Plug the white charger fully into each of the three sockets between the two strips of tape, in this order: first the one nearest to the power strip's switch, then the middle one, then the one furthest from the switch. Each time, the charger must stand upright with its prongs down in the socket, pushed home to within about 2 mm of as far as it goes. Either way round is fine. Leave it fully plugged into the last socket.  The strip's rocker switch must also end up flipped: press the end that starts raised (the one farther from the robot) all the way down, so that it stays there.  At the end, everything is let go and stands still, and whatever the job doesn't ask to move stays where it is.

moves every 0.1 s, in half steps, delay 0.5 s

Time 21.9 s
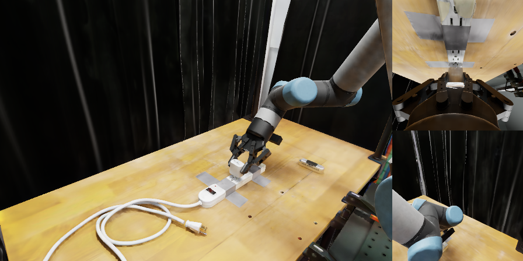C527 R535615413448570452567499426040

R501504497
R501506497
R501506497
R501506497
R503506497
R503506497
R503508497
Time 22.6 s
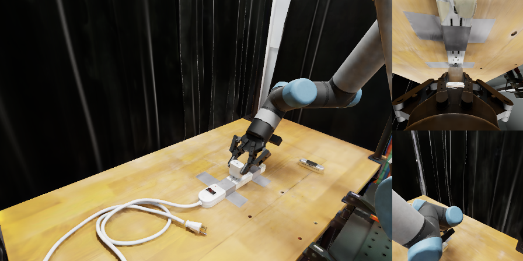C527 R535615413448570452567499426040

R501508497
R501510497
R503508497
R503508497
R503508497
R503510497
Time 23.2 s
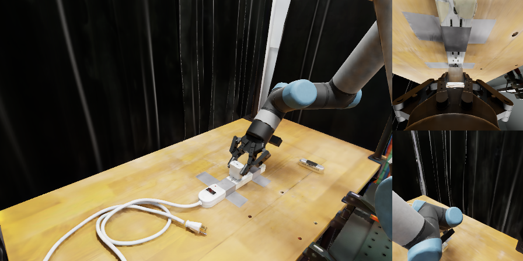C527 R535616413448570452567500426040

R503508497
R503508497
R503508497
R501508497
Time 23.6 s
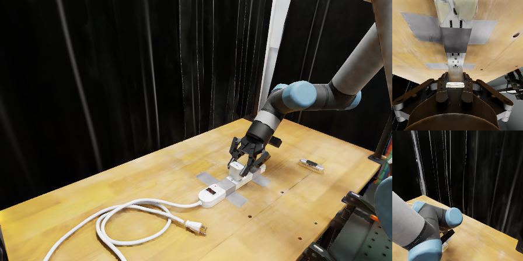C527 R535617413448570452567500426040

R502506499
R504506498
R503504497
R503504497
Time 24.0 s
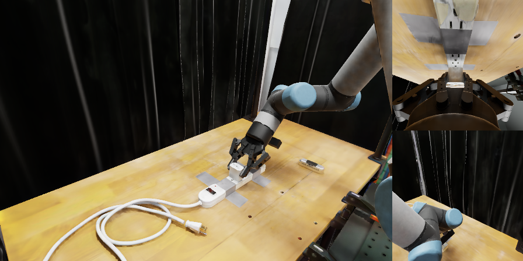C527 R535618413448570452567500426040

R503504497
R504504498
R504504498
R503504497
R503504497
R504504498
R502502499
R500500500
R498498501
hold
R499496503
R499494503
R499494503
R499492503
R499490503
R499490503
R499490503
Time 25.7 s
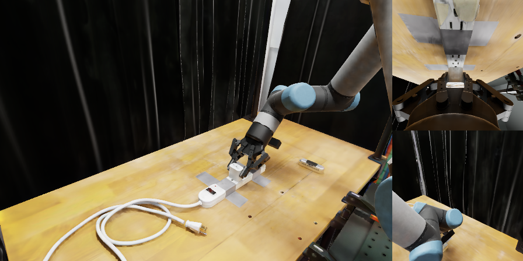C527 R534618413448570452567499426040

R499488503
R499488503
R499488503
R499488503
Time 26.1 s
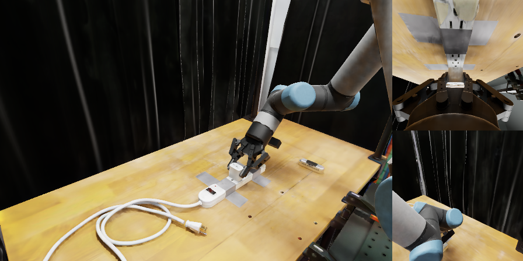C527 R534618413448570451567499426040

R501486502
R501486502
R501484502
R502486499
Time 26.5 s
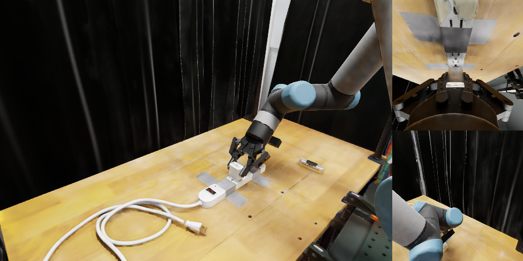C527 R534617413448570451567499426040

R502486499
R503490501
R501492502
R501494502
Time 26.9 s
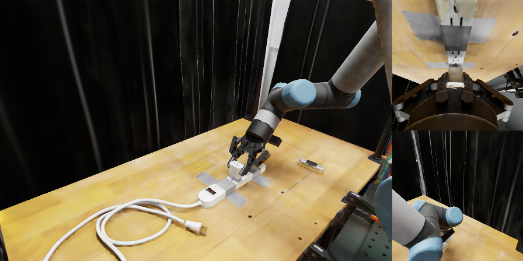C527 R534616413448570451567499426040

R501494502
R501494502
R501496502
hold
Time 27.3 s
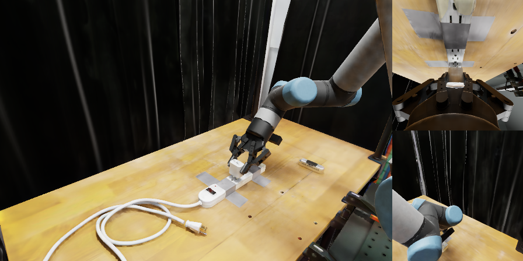C527 R534614412448570451567499426040

hold
hold
hold
hold
R512498512
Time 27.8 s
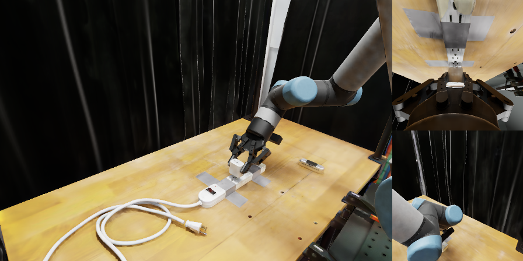C527 R534614413448570451567499426040

R532498530
R540498540
R528500525
R508502510
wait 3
R500504500
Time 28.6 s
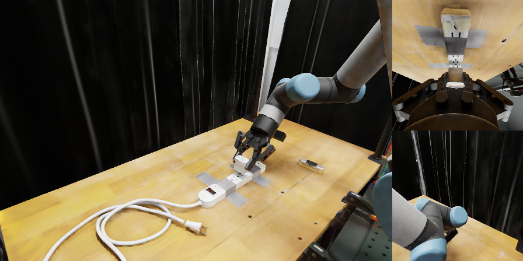C527 R540613418448570452567499426040

R500504500
R500506500
R500504500
R500504500
hold
R500504500
hold
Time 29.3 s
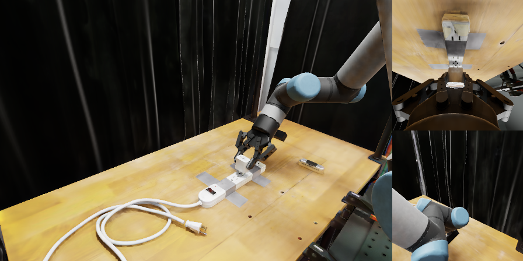C527 R540613418448570452568499426040

R500504500
hold
R500504500
R500504500
R499506498
R499504498
R501504497
R501504497
R501506497
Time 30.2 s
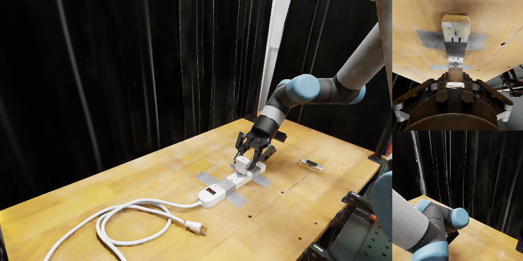C527 R540614418448570452568499426040

R501506497
R501506497
R501508497
R501508497
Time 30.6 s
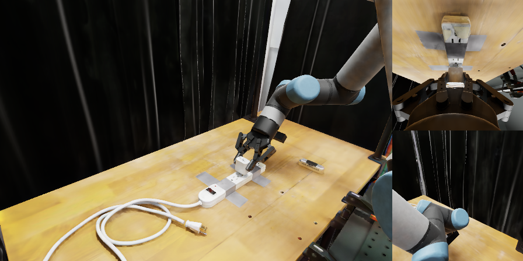C527 R540615418448570452567499426040

R501510497
R501508497
R501510497
R501508497
R501510497
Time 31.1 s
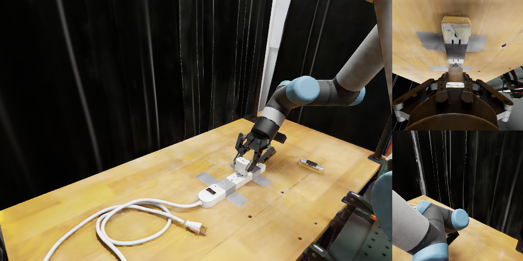C527 R540616418448570452567499426040

R501508497
R501508497
R501508497
R501508497
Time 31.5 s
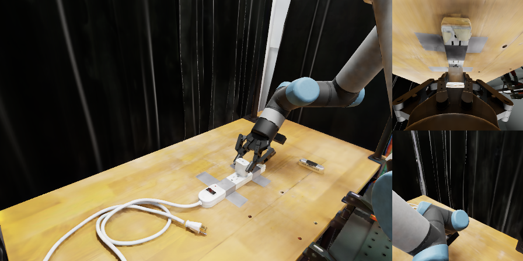C527 R540617418448570452567499426040

R501508497
R501506497
R501504497
R501504497
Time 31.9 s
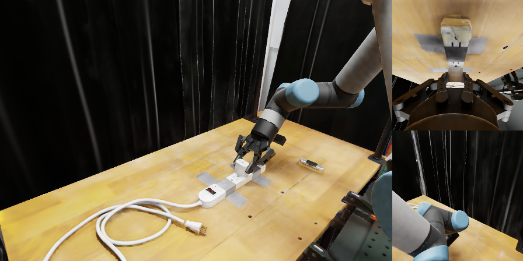C527 R540617418448570452567499426040

R501504497
R501504497
R501502497
R501502497
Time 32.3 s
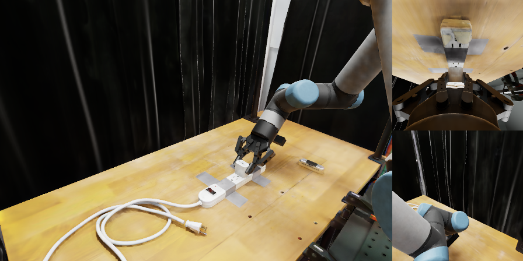C527 R540618418448570452567499426040

R501502497
R501502497
R500500500
R498498501
R498496501
R499496503
R497494503
R497494503
R497492503
R497490503
R497490503
R497490503
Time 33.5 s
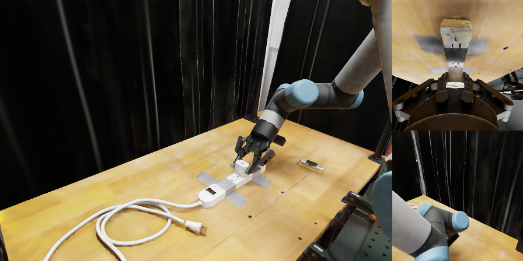C527 R540618418448570451567499426040

R497488503
R497486503
R496486502
R496488502
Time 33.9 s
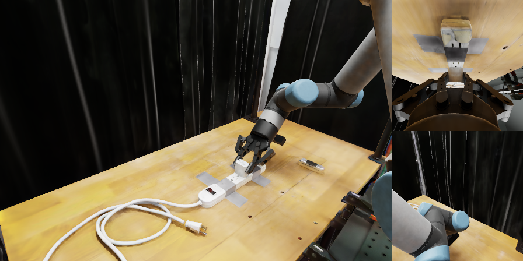C527 R540618418448570451567498426040

R498488501
R498486501
R498484501
R500484500
R500486500
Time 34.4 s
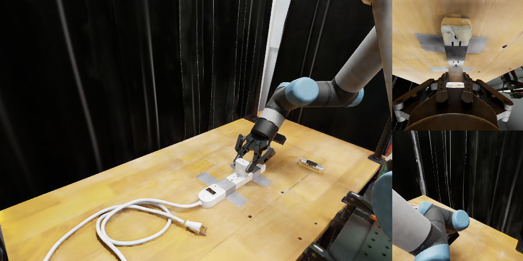C527 R540616418448570451567499426040

R500486500
R499490498
R499492498
R499496498
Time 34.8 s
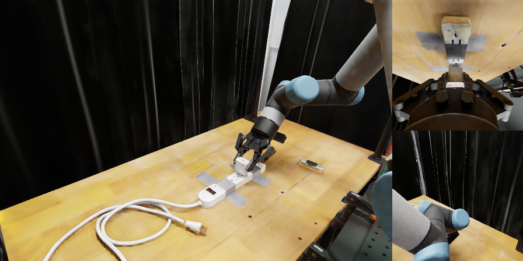C527 R540615418448570451567499426040

hold
hold
hold
hold
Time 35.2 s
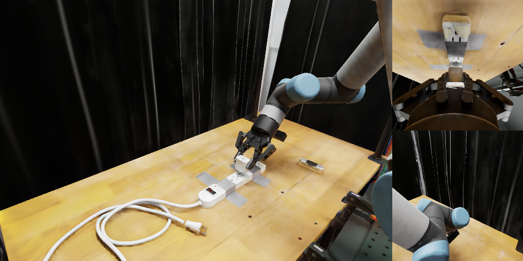C527 R540614418448570451567499426040

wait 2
R503500503
R508500508
R514500512
R516502513
R517502515
R515504515
R512504512
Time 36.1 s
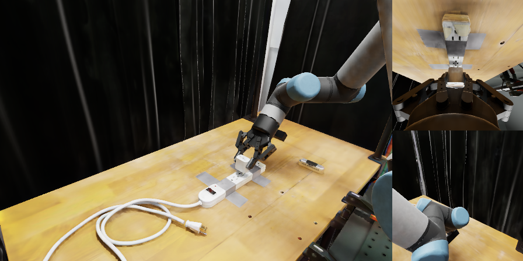C527 R540613418448570452567499426040

R510504509
R510504509
R510504509
R508506508
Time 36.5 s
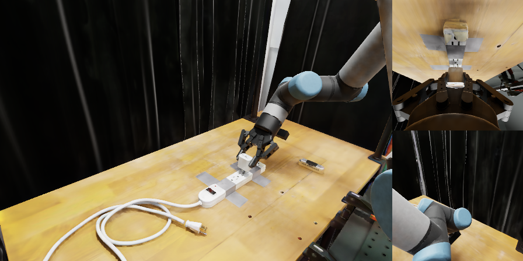C527 R543613420448570452567499426040

R507506506
R505506507
R504506505
R503506503
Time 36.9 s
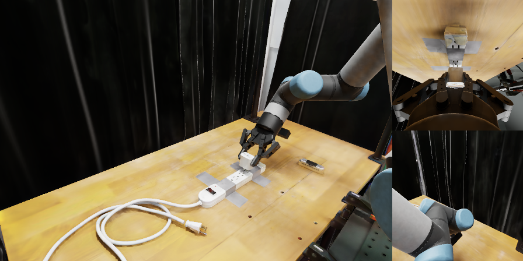C527 R544613421448570452567499426040

R503506503
R503506501
R503508501
R503506501
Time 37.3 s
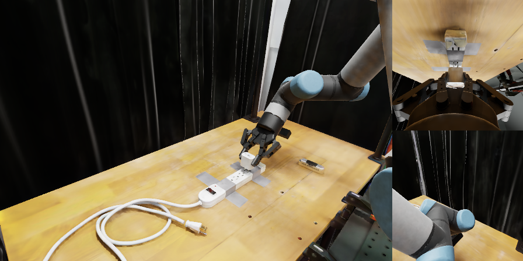C527 R545613422448570452567499426040

R501506502
hold
hold
R500502500
R500504500
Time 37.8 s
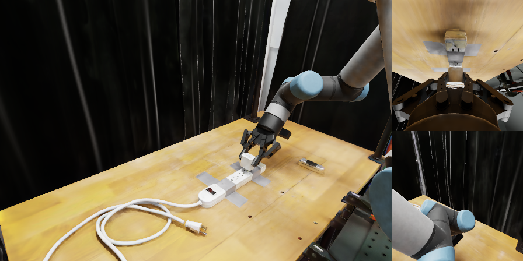C527 R545614422448570451567499426040

R500504500
R499504498
R501504497
R501506497
R501506497
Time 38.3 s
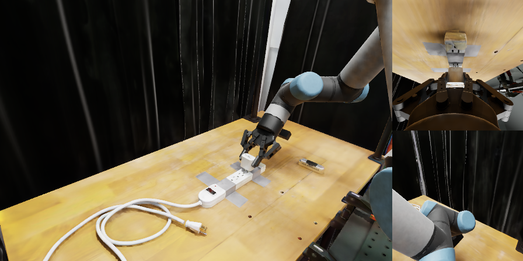C527 R545615422448570452567499426040

R500506496
R500506496
R500508496
R500508496
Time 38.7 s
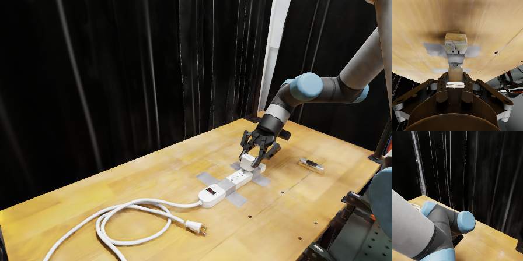C527 R545615423448570452567499426040

R500510496
R500510496
R500510496
R500508496
R500508496
R500510496
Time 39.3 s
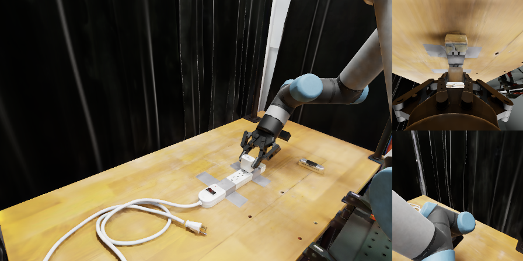C527 R545616423448570452567500426040

R500510496
R501508497
R501506497
R500506496
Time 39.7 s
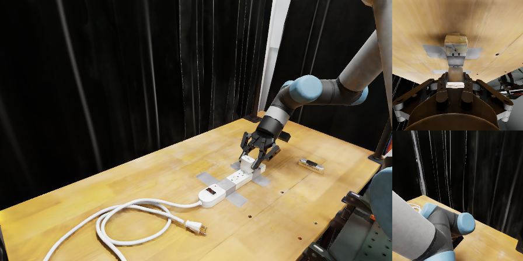C527 R545617423448570452567500426040

R500506496
R501506497
R501504497
R501504497
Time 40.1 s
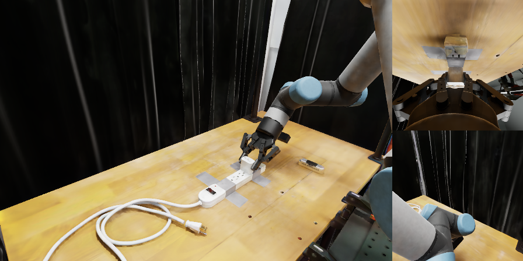C527 R545618423448570452567500426040

R501504497
R501504497
R501504497
R501504497
R501504497
R501502497500500500514
R501502497500500500514
R501502497500500500514
R501502497500500500508
hold
R501498497
R499488498
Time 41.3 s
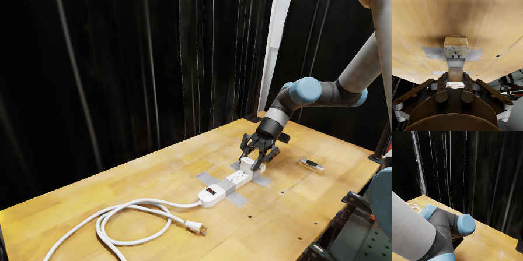C527 R545618423448570452567500426043

R499476498
R495460498504500494500
R491448495507500491500
R479446487515500483500
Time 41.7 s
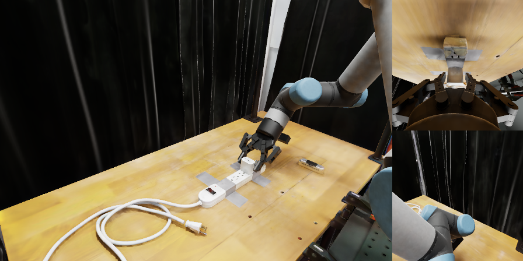C527 R545618422448570452567500426054

R472450479520500481500
R475468482517500484460
R485482489510500492460
R491494495503500497460
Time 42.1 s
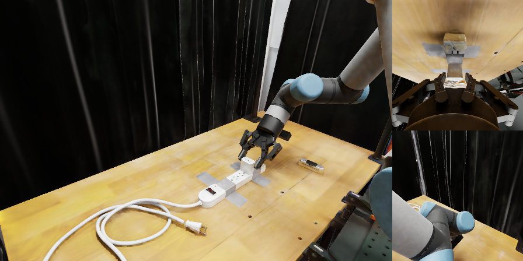C527 R545613422450573453567499426054

R491492495503500497462
R494492496503500497477
R494492496504500498487
R494494496504500498500
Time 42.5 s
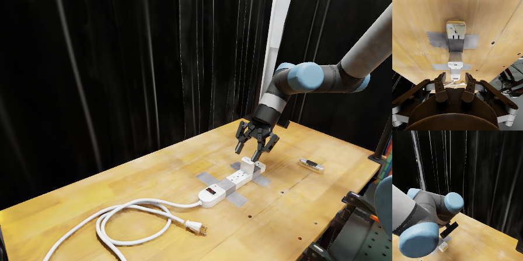C527 R541607419457581460567499426046

R492494497504498498500
R492494497503498497500
R492494497503500497500
R493492499
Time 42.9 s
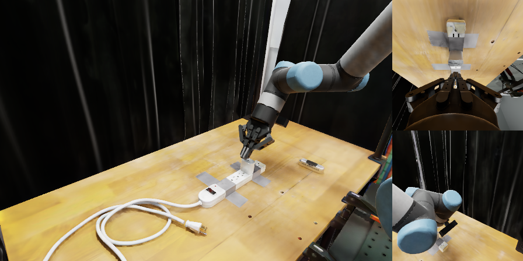C527 R541607418458582461567499426002

R494492496504500498499
R494492496506498498499
R494492496
R493494499
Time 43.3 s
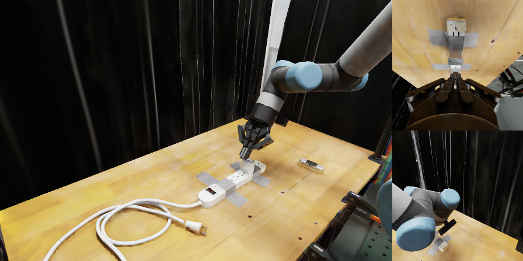C527 R540606418460583462567499426001

R495494498
R496496500
R497496499
R497496499
